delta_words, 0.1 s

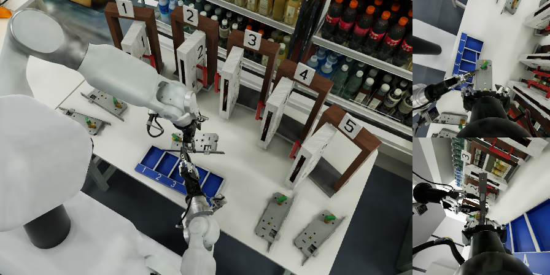R -82 1070 576, -25 1 97, 39 92 9, 20. L -33 1035 594, 20 97 15, 18 -19 97, 84. Camera 1179, 0 86 51, 100 0 0

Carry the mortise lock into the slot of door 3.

R right 2 up 7 away 1 tipaway 1 close 20 L left 1 down 1 away 1 tipaway 0 open 1
